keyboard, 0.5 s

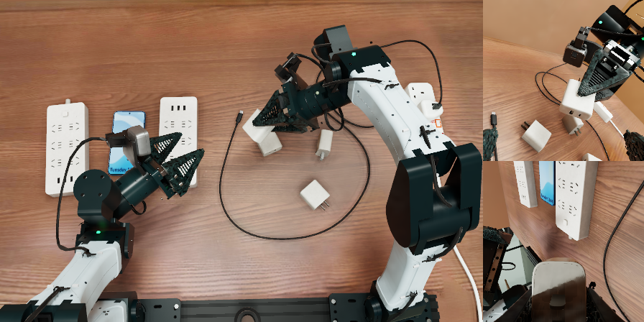R 47 738 308, -81 56 -17, 56 82 3, 27. L -97 707 253, 74 5 67, 57 -57 -59, 78. Camera 905, 0 95 30, 100 0 0

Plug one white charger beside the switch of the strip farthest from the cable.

R> a13 r21 w4 k23 e10 j3 x27 L> d33 r2 w19 k2 e4 l5
